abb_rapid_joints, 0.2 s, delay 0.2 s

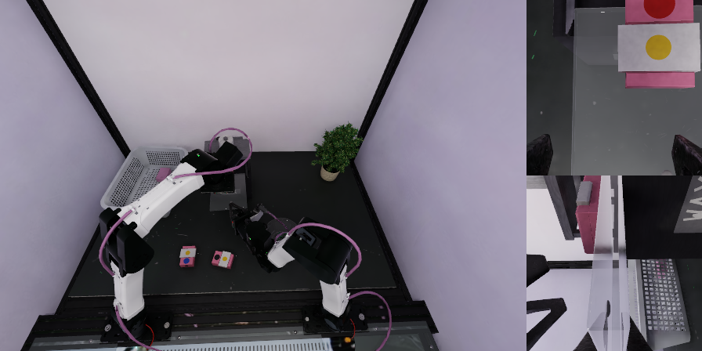R joints 51 109 37 72 21 91, 341 25 150, 86 51 0, 0 0 -100, 8. L joints -39 114 117 -73 -21 -39, 386 70 211, 47 9 -88, 7 -100 -6, 66. Camera -113 -54 847, 65 -4 -76, -4 -100 2
T_ROB_R: MoveAbsJ [51.3,109.4,37.1,72.5,20.7,90.6], vmax, fine, tool0;
T_ROB_R: g_MoveTo 7.9;
T_ROB_L: MoveAbsJ [-39.4,114.3,116.9,-73.0,-21.3,-38.7], vmax, fine, tool0;
T_ROB_L: g_MoveTo 66.1;

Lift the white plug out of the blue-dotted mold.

T_ROB_R: MoveAbsJ [47.0,113.0,41.7,70.4,17.7,90.7], vmax, fine, tool0;
T_ROB_R: g_MoveTo 3.1;
T_ROB_L: MoveAbsJ [-38.2,99.8,97.6,-75.3,-13.6,-37.9], vmax, fine, tool0;
T_ROB_L: g_MoveTo 79.9;
